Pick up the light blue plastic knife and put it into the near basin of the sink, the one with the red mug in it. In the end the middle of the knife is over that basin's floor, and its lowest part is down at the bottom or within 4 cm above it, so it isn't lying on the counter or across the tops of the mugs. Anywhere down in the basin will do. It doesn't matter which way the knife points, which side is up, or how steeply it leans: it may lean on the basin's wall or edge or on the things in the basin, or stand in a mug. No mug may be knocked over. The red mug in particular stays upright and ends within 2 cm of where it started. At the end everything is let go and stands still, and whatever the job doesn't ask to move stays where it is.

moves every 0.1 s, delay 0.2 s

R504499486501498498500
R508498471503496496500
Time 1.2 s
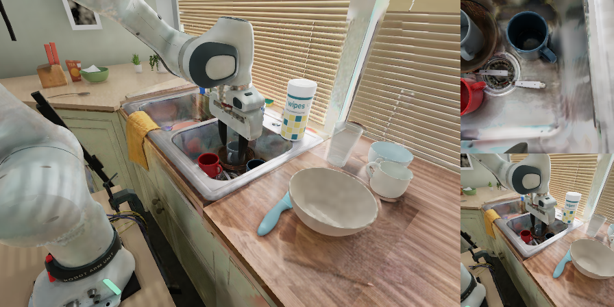C535 R504593386501600503557502418081e419478318

R509497465504496495500
R507497467503496495493
R509498470503496496493
R511499469503497496500
R511500468504496496500
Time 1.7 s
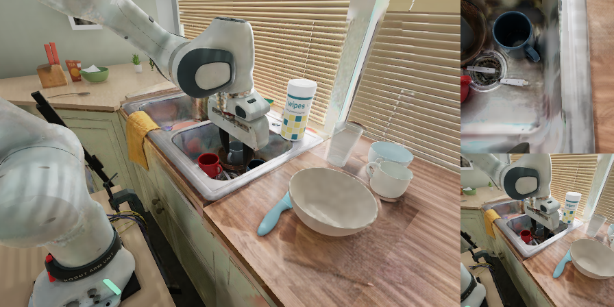C535 R508591372507599508563502422077e411479312

R511500469504495495500
R511500469504496496500
R512501470503496495492
R513502471504495495492
R513503470504496495500
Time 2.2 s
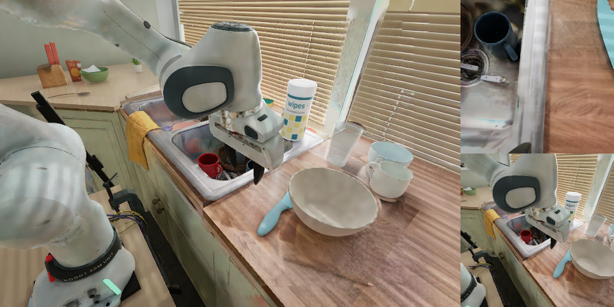C535 R513591357513598514568502426075e405481307

R513505470505495496500
R514505474505495495500
R514506475505495496500
R508505486503497497500
R507506493502498498493
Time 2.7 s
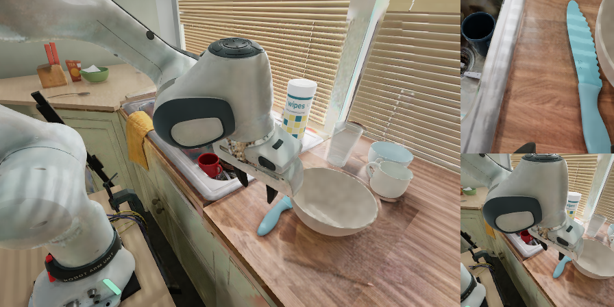C535 R520593341520595523574501433067e405482302

R508508494502498498493
R509510491
R507507492502499499500
R506504496
R505504496
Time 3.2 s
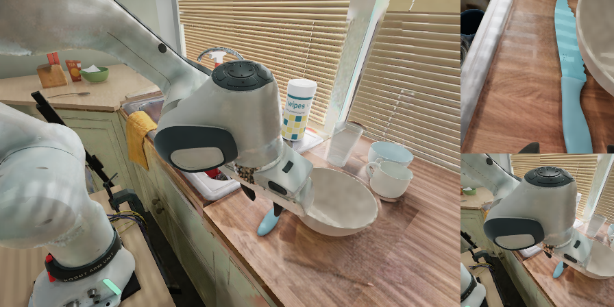C535 R524597335522594527577500436061e410481300

R505504496501499499500
R505504496
R504504496
R504503497
R503501500
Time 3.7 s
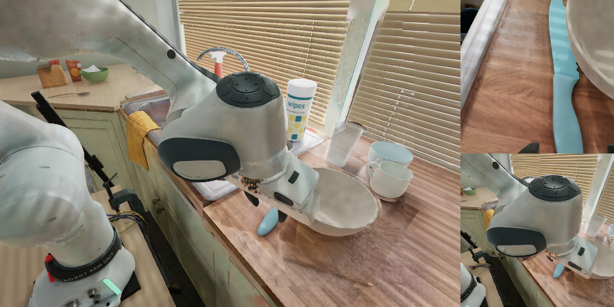C535 R526599333523593529578500437061e413481299

hold
hold
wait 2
R502502501501499499500
R502504503
R502505503
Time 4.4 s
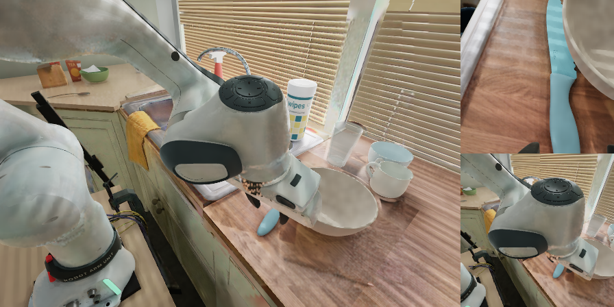C535 R526600332523593529578500437061e414481300

R502505503
R503505503500499500500
R502504502
R503505502500499500495
R503505502501499499495
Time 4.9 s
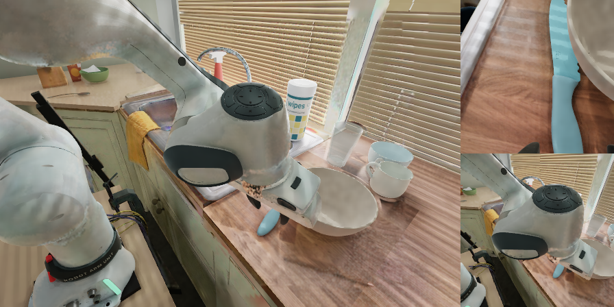C535 R527602334523593530579500438061e418480300

R503505502
R502505503
R502505503
R502505502
R502505501
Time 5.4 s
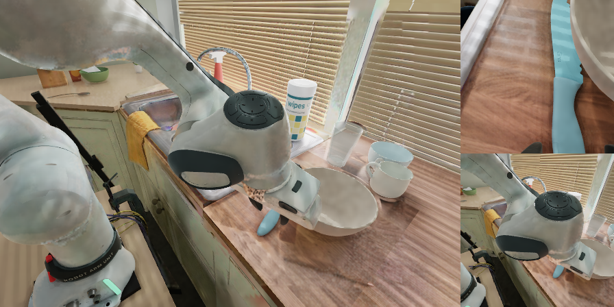C535 R528605335523592531579500439056e421480300

R502505501
R502505501
R501506501
R501506500
R500505500
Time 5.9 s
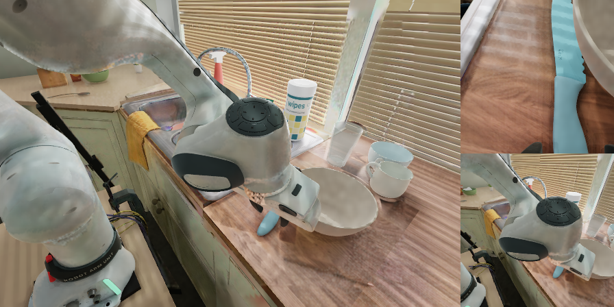C535 R529607336523592531579500439056e425480301

R500506500
R500506501
R500506500
R500500500
R500500500500500500500
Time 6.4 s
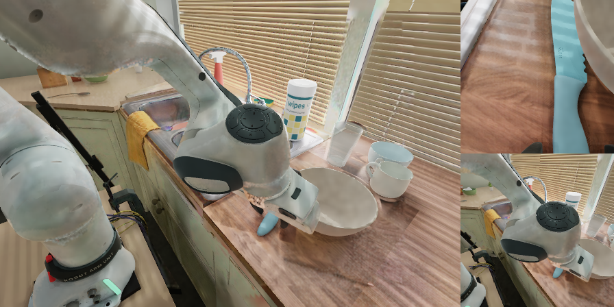C535 R529609336524592531579500439056e427480301

hold
hold
R500500500500500500460
R500500500500500500460
R500500500500500500460
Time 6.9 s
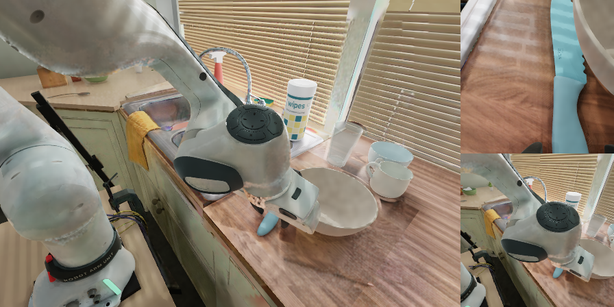C535 R530609336524592531579500439049e427480301

R499500500500500500469
R499500500500500500469
R499500500500500500469
R493497505
R487493510
R482484514
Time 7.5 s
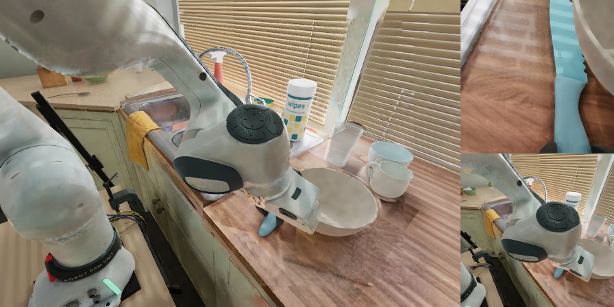C535 R529609336524592531579500439032e426480301

R482477514
R484467512
R486461511
R492475504
R497492500
